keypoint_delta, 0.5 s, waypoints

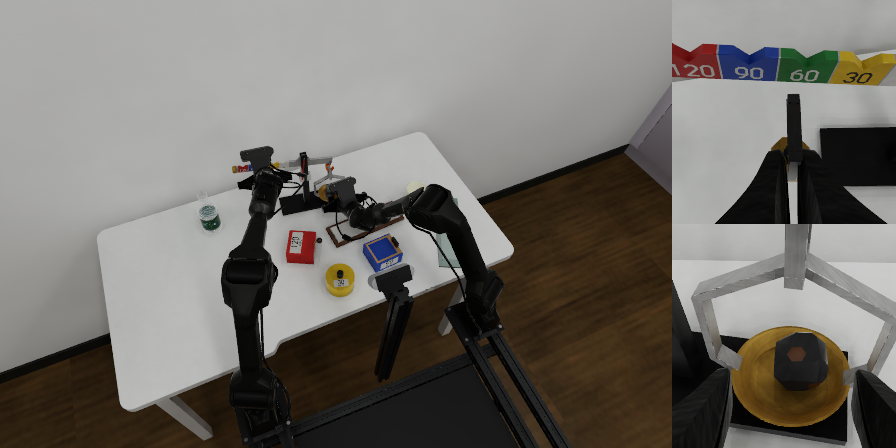R 0 1102 900, -34 47 81, 92 0 39, 50. L -204 954 838, -20 69 70, 97 2 26, 5. Camera 1181, 0 81 58, 100 0 0

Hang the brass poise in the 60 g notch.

R500500500504500502496500498 L503497511496503498506503501
